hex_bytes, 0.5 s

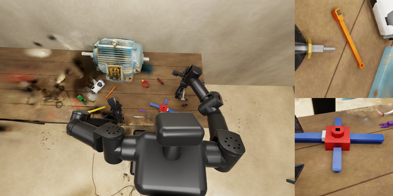R 256 1063 338, -33 76 -55, 24 64 73, 49. L -294 1160 300, -25 75 62, 92 -1 39, 14. Camera 1179, 0 96 29, 100 0 0

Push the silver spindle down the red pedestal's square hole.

80080080080080080083D89892F6778266EF759FFF
